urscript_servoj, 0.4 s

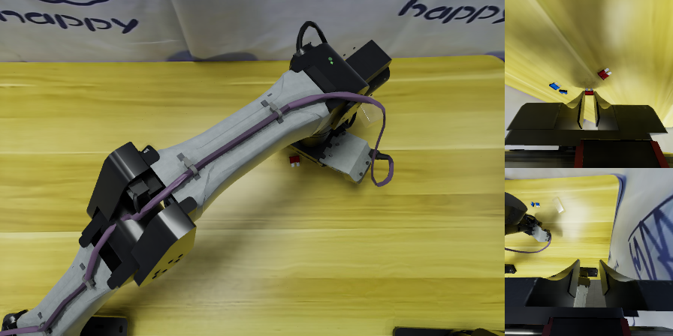R joints -10 86 109 -88 -6 -10, 276 -347 310, 44 3 -90, 3 -100 -1, 41. L joints -49 148 134 -75 0 71, 348 -37 25, 2 -2 -100, -87 50 -2, 18. Camera 143 11 629, 23 2 -97, 3 -100 -1
servoj([-0.1699, 1.5017, 1.9068, -1.5285, -0.0984, -0.1724]) # right
rq_move(136) # right
servoj([-0.8555, 2.5820, 2.3386, -1.3016, -0.0028, 1.2384]) # left
rq_move(203) # left

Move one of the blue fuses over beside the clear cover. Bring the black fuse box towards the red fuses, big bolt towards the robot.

servoj([-0.1386, 1.5167, 1.8662, -1.4649, -0.1043, -0.1814]) # right
rq_move(137) # right
servoj([-0.8544, 2.6041, 2.3410, -1.3014, -0.0043, 1.2374]) # left
rq_move(158) # left
